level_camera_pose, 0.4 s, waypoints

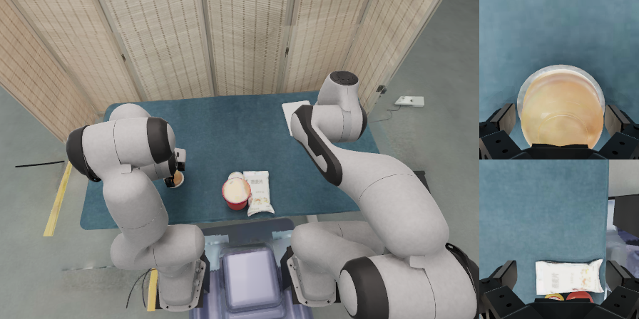R 249 799 519, -1 100 1, 3 1 -100, 85. L -316 1101 562, 0 100 -1, 6 -1 -100, 85. Camera 1123, -1 86 51, 100 1 0
R562700380499600501503501400085 L421775390500600499506499400085

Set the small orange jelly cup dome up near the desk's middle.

L421775391501600499506499400040
